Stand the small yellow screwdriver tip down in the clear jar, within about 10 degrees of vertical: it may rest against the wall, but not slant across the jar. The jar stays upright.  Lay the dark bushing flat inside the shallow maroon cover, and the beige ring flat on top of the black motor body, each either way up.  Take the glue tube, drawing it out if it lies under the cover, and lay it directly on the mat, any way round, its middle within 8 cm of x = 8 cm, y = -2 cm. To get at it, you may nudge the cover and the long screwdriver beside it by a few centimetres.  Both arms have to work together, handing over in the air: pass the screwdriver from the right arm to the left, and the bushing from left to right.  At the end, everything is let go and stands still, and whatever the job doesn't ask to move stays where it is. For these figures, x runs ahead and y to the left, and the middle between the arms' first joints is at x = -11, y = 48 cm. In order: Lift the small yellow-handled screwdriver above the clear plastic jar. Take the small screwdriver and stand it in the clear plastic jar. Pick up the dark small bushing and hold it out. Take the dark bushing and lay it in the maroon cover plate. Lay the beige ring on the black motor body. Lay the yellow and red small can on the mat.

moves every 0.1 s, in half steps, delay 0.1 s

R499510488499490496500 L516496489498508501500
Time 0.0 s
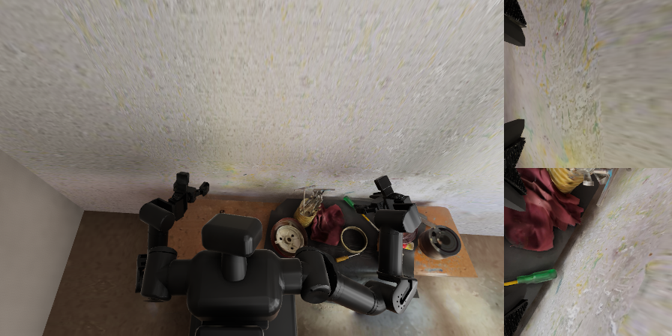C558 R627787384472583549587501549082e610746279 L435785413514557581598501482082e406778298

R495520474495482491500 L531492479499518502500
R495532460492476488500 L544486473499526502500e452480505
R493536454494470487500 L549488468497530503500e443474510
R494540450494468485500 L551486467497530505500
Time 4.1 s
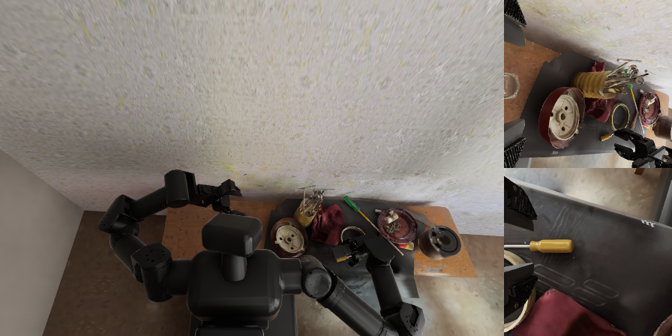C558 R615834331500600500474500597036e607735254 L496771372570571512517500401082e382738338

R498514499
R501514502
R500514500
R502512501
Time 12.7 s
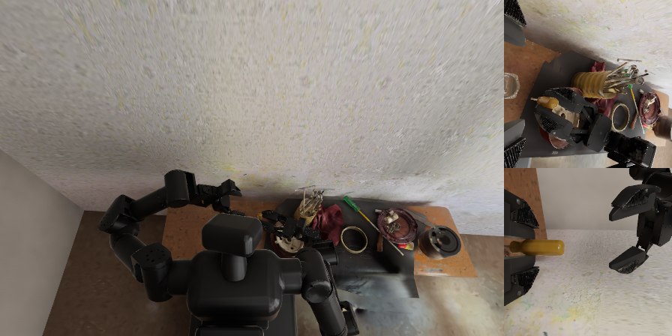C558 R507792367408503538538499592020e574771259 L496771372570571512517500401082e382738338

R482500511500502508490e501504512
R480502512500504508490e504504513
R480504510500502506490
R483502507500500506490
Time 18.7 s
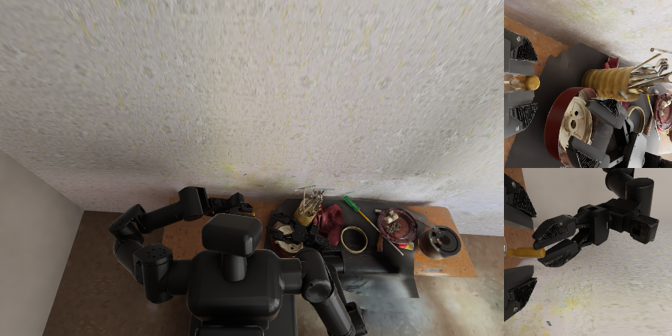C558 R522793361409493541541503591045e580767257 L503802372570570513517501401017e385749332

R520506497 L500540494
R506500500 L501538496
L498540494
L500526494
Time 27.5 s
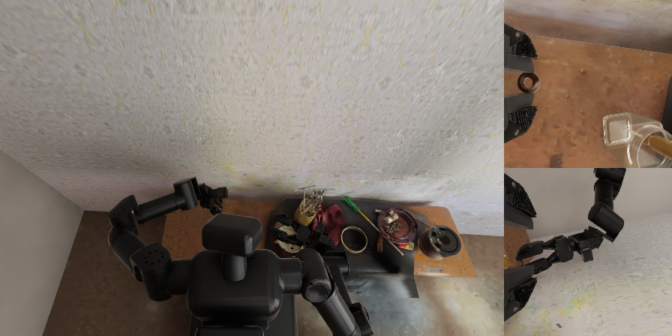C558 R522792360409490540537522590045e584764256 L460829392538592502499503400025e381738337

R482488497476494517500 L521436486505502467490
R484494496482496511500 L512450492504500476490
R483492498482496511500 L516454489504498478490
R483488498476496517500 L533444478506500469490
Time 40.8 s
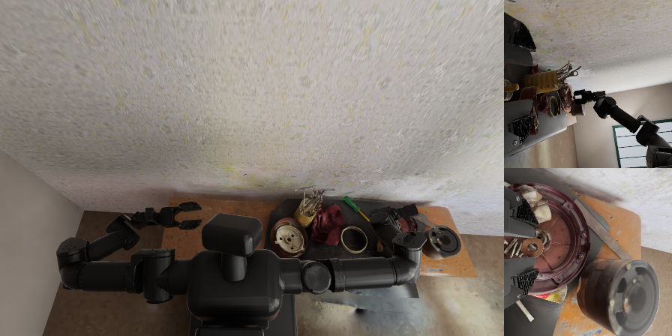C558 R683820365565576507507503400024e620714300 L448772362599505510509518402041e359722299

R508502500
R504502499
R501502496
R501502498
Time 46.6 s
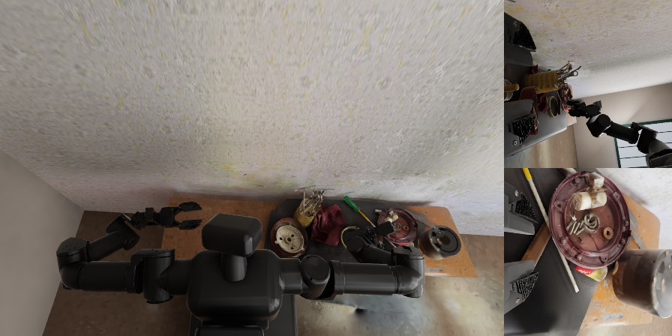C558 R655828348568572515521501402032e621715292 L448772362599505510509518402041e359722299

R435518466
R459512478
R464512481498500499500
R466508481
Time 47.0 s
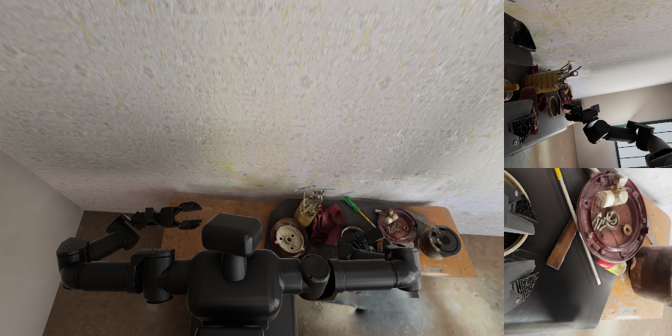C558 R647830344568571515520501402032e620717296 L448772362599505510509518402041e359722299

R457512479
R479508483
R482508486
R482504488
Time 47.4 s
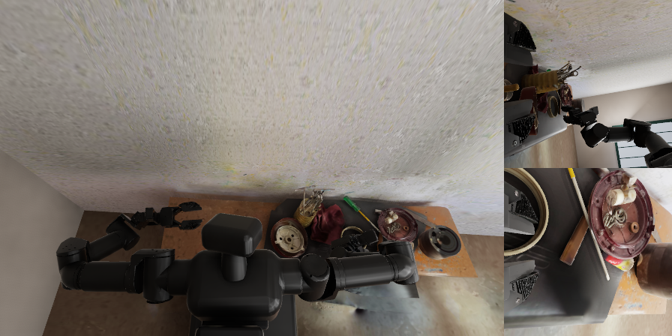C558 R641831341569571515520500402032e620720300 L448772362599505510509518402041e359722299

R478506487
R482504488499500498500
R485504490
R487506491
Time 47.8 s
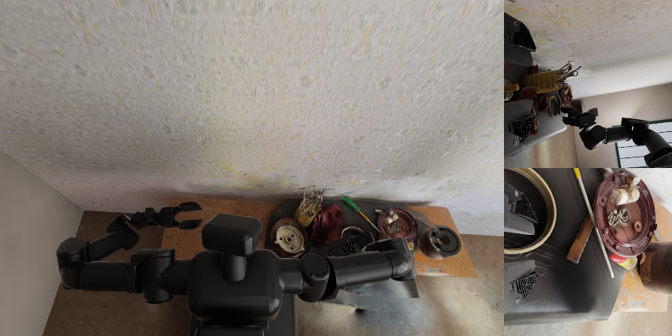C558 R637832340569571515520500402032e619721303 L448772362599505510509518402041e359722299

R490504493
R489504491
R489502491
R492502494
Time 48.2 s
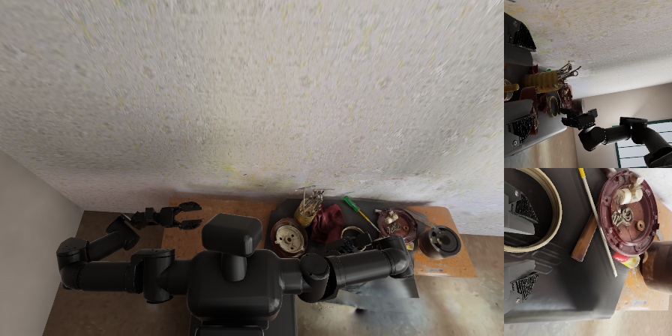C558 R636832339569571515520500402032e618722304 L448772362599505510509518402041e359722299

R497502497
hold
hold
hold
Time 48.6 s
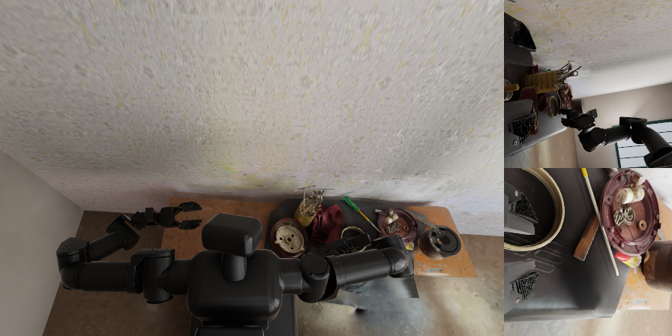C558 R635833338569571514520500402032e618723305 L448772362599505510509518402041e359722299

hold
R508512500
R515524502
R512528505
R505528505
R502524501
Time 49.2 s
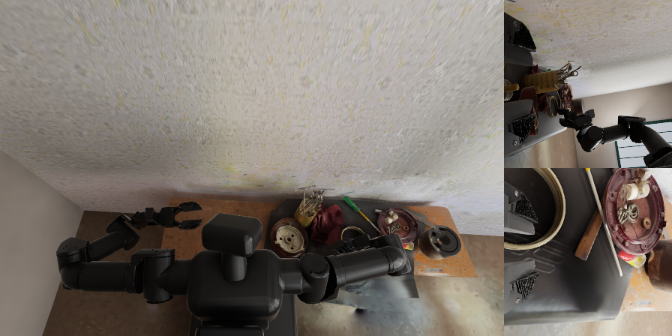C558 R637838338569571514521500402032e617725307 L448772362599505510509518402041e359722299

R502512501
R501510502
R501512502
R501512502
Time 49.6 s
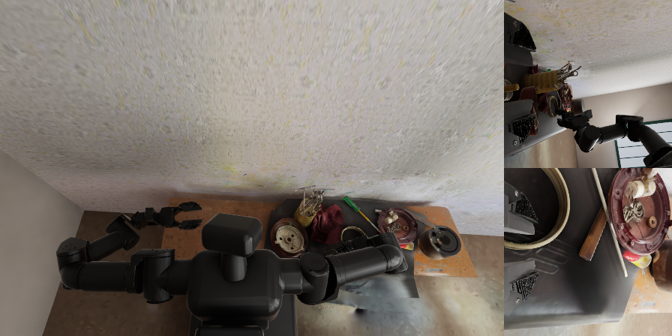C558 R637841338569571514521500402032e616728308 L448772362599505510509518402041e359722299

R501510502e498512492
R501510502e498512492
R504512499
R504510499
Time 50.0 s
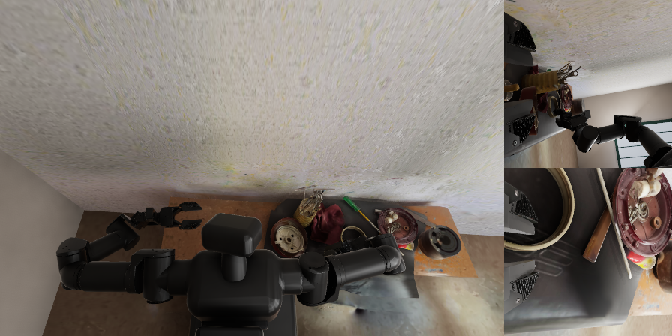C558 R637843338569571514520500402032e616730308 L448772362599505510509518402041e359722299

R499506504500500500467
R501500502500500500467
R501500502500500500475
R501500502500500500491
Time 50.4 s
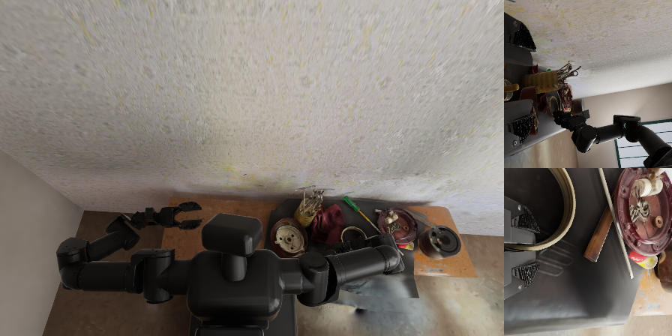C558 R637844338569571514521500402009e616729307 L448772362599505510509518402041e359722299

R501500502500500500491
R500500500500500500491
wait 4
R510468499
R518438499
R542438495
R552456494
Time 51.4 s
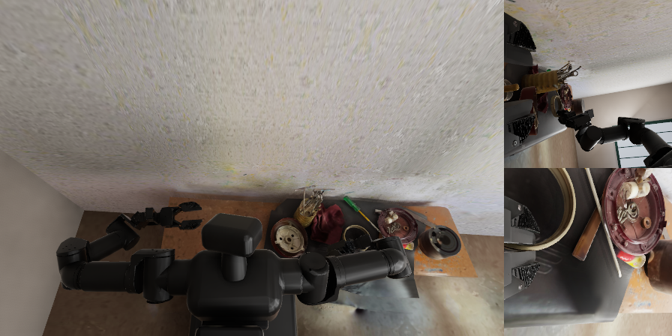C558 R641836338569571514521499402009e618723301 L448772362599505510509518402041e359722299

R563460495
R565460496
R566458500
R565458501
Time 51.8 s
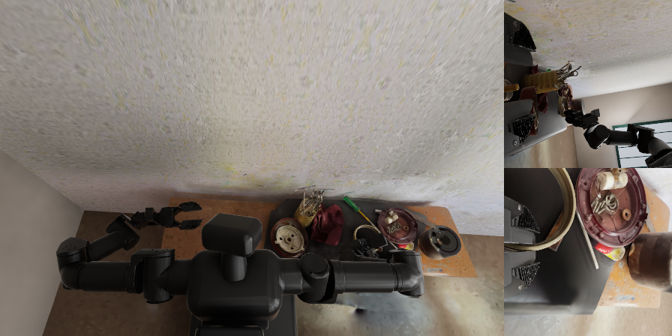C558 R653829336569572513521498402009e621714288 L448772362599505510509518402041e359722299

R565458503
R567458502
R567456502
R566454500
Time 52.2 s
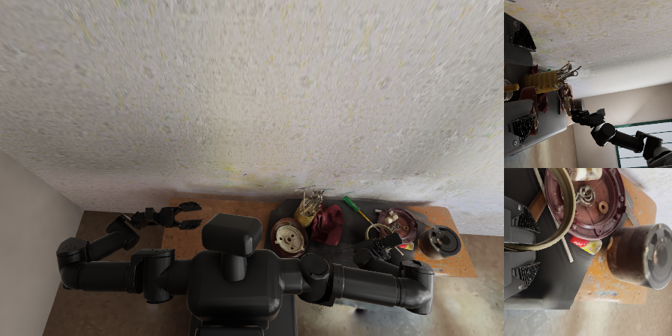C558 R664822335568572514521499402009e620709278 L448772362599505510509518402041e359722299

R566456500
R568456500
R568456500
R570456499
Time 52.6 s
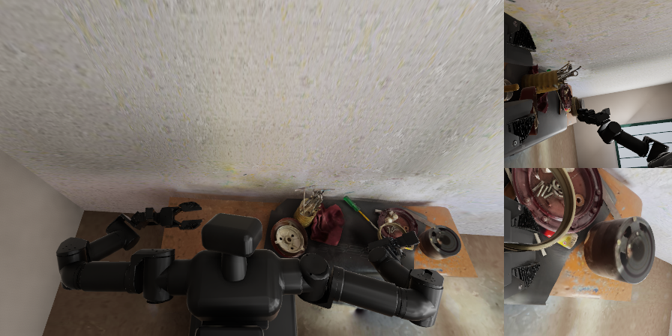C558 R678814334568572514521499402009e619705271 L448772362599505510509518402041e359722299

R570460499
R572464499e495502483
R576470496e497506488
R578474495
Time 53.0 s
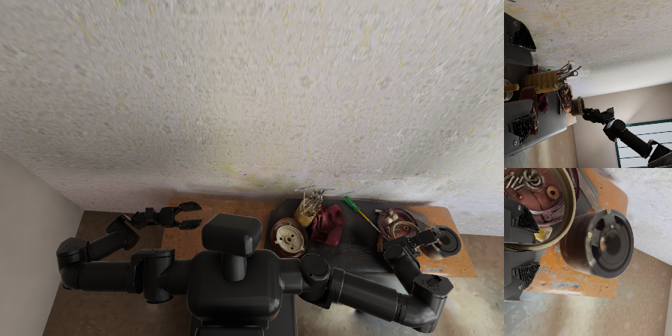C558 R691808333568572514521499402009e618704269 L448772362599505510509518402041e359722299

R577480493
R576484498
R576490498
R580494496
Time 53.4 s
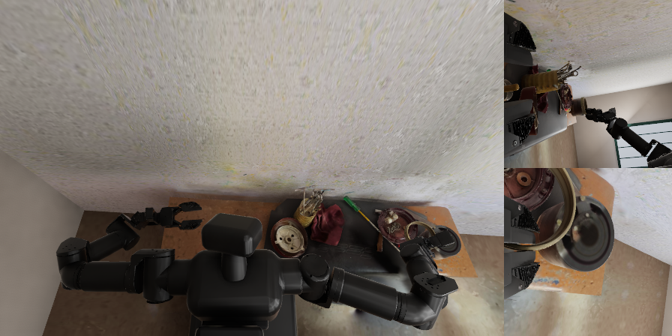C558 R705806332568572514521499402009e619706272 L448772362599505510509518402041e359722299

R579496495
R578498491
R578498489
R574496490
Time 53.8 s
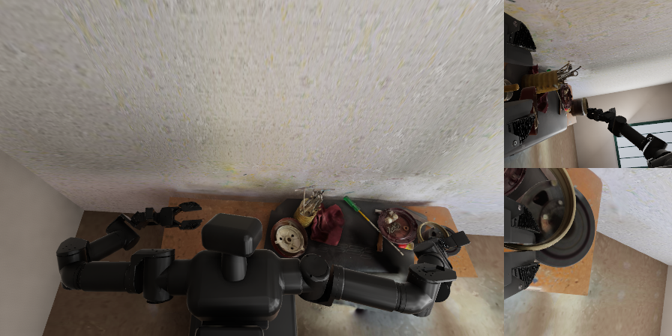C558 R718807332568572515521500402009e620708279 L448772362599505510509518402041e359722299

R551494490
R544496488
R541502491
R542500493
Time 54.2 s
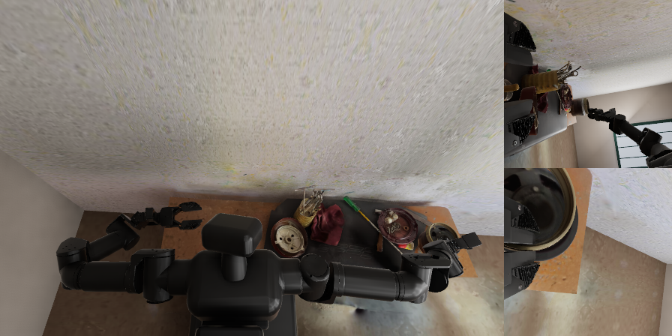C558 R728807331568572515521501402009e621712289 L448772362599505510509518402041e359722299

R534496488
R524502489
R515510494
R509514495
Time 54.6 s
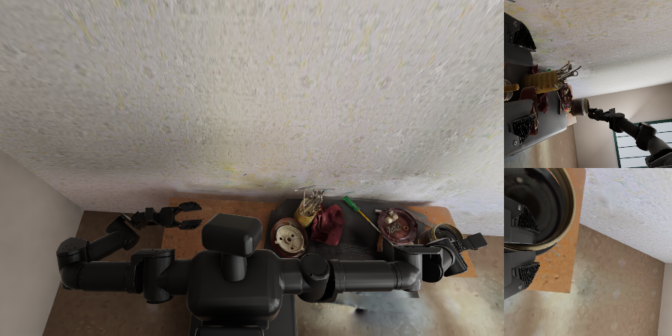C558 R732808331568571515520501402009e621716296 L448772362599505510509518402041e359722299

R509510493
R510508491
R507508496
R507508496
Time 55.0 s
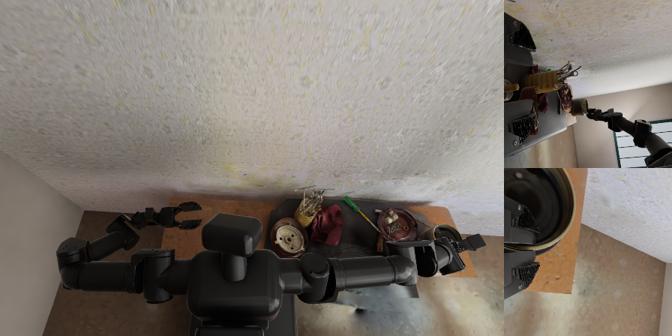C558 R733811330569571515520500402009e620719299 L448772362599505510509518402041e359722299

R507504496
R507500494499500498529
R505498495499500498529
R503498497499500498525
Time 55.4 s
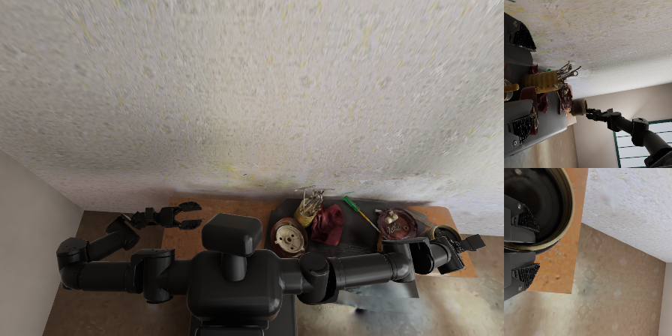C558 R734812330569571514520500402026e619722301 L448772362599505510509518402041e359722299

R501500498500500500511
hold
hold
hold
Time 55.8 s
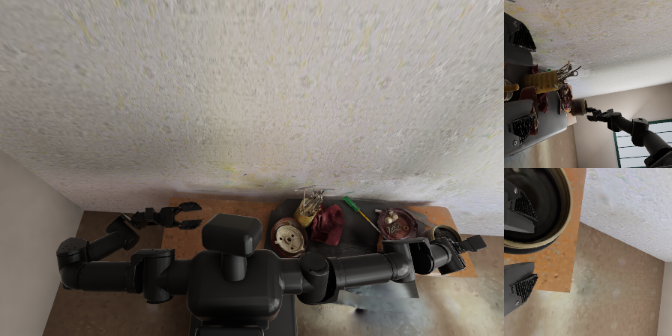C558 R734811329569571514520500402036e619722301 L448772362599505510509518402041e359722299

hold
hold
hold
hold
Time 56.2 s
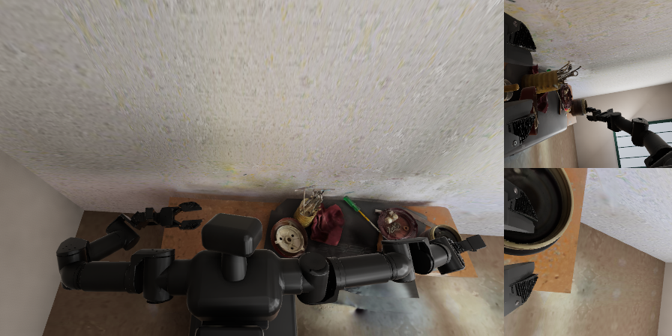C558 R734812330569571514520500402037e619721301 L448772362599505510509518402041e359722299

hold
R498478501500500500513
R496456499500500500513
R488448508509504502510
R471460523514504506500
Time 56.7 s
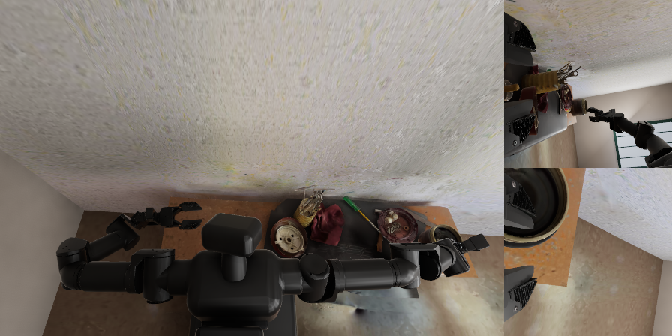C558 R734805327570571512520498402048e621716293 L448772362599505510509518402041e359722299

R451482534520506511500
R441494533525508514500
R432502533525508516500
R433502529525510516500
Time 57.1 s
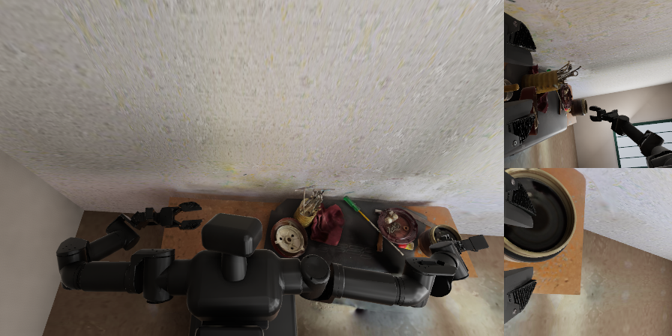C558 R723803331564574519514513402049e621710281 L448772362599505510509518402041e359722299

R434504531525510516500
R433508529526510518500
R437518526528512517500
R441526520528514517500
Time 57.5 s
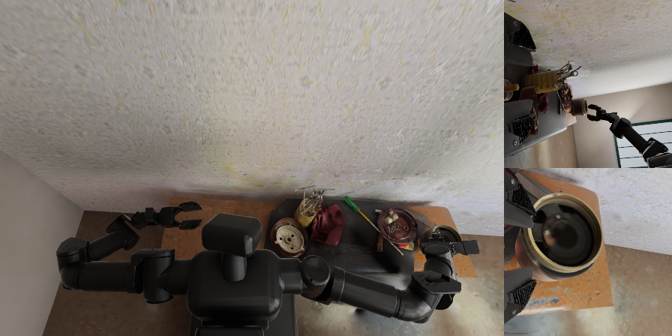C558 R711805337557577528503532405049e619710272 L448772362599505510509518402041e359722299

R447542513528512519500
R457550508528512519500e492532477
R470558498524512518500e494540487
R479562500523512516500
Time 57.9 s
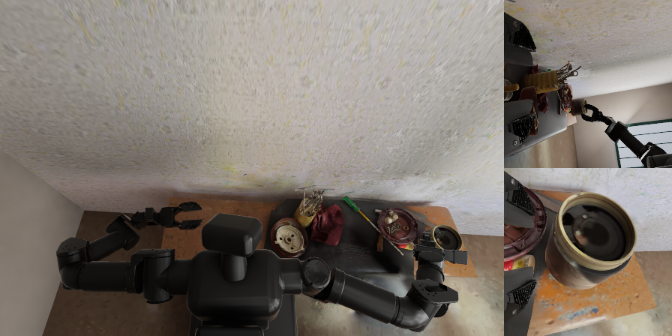C558 R701815339549578538489549414049e618714269 L448772362599505510509518402041e359722299

R487558497520512513500
R489552497516508512500
R493542496513506509500e490550494
R499524496505504505500e487548483
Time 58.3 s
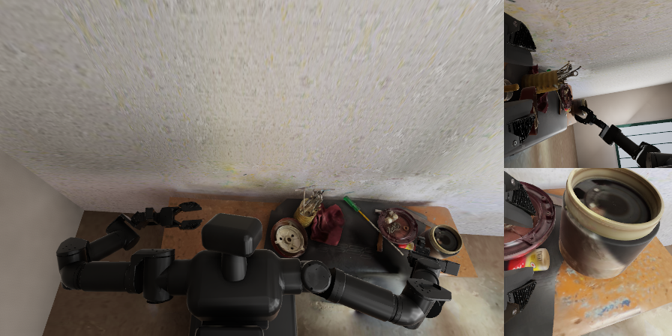C558 R699825339545577545481558421049e617720269 L448772362599505510509518402041e359722299

R496520501508506506500
R496516509510504506500
R496520499507504504500
R499518496505504503500e487538489
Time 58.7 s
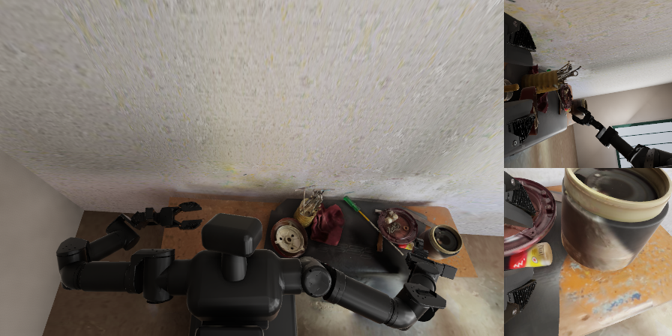C558 R698829339544576547476561424049e616726268 L448772362599505510509518402042e359722299

R498514499505502503500e484540488
R499510502507504504500
R500506506507502502500
R498512501505504503500
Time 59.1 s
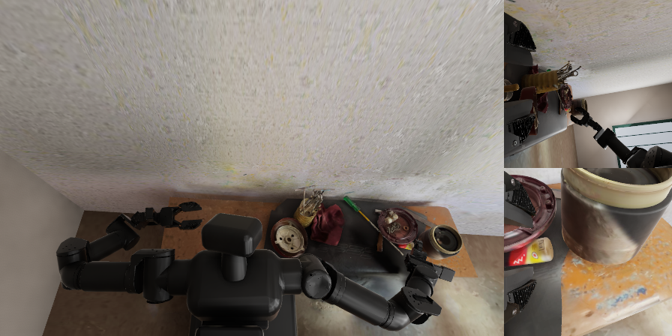C558 R698831339543575549474563427049e614732267 L448772362599505510509518402042e359722299

R497514497503504503500
R498508499e491520496
Re493516496
hold
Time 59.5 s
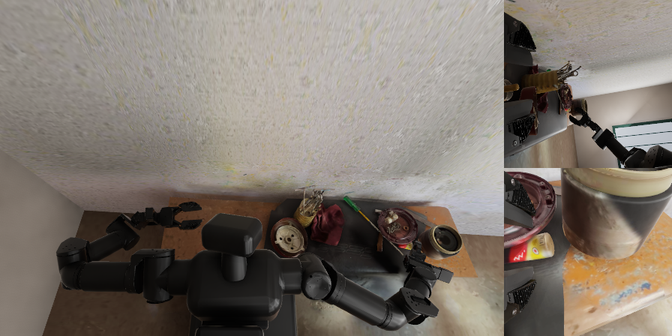C558 R697834338543576549472563427049e613734267 L448772362599505510509518402042e359722299

R502496506
R501498504
R501498504
hold
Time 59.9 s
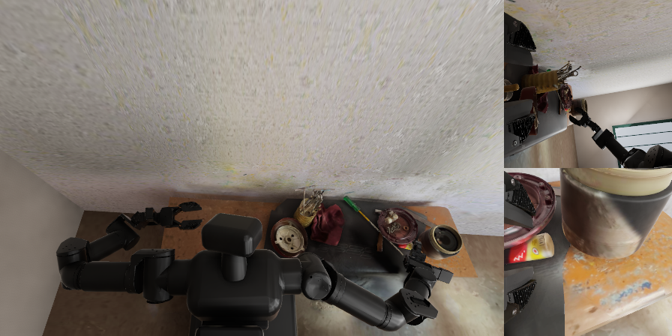C558 R698833338543575550472563428049e613735268 L448772362599505510509518402041e359722299

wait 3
R506512507500498500500
R512522513498498499500
R512520513
R508516514
